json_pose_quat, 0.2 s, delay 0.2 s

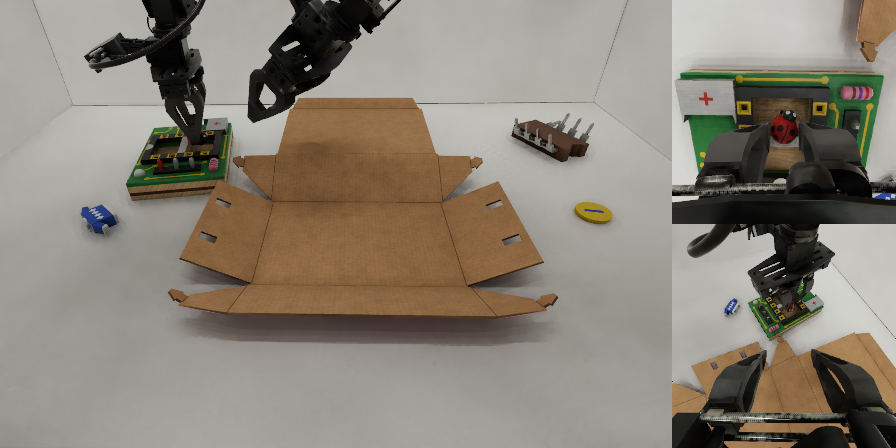R 410 88 132, 28 64 -72, 92 -39 1, 67. L 478 226 67, 0 0 -100, -98 -18 0, 23. Camera -110 -3 320, 80 2 -60, 2 -100 -1
{"right": {"position": [0.410, 0.088, 0.132], "rotation": [0.203, -0.770, -0.515, -0.317], "gripper": 0.067}, "left": {"position": [0.478, 0.226, 0.067], "rotation": [0.000, 0.767, -0.641, -0.001], "gripper": 0.023}}

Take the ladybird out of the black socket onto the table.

{"right": {"rotation": [0.203, -0.770, -0.515, -0.316]}, "left": {"position": [0.463, 0.298, 0.111], "rotation": [0.002, 0.647, -0.762, 0.003], "gripper": 0.009}}
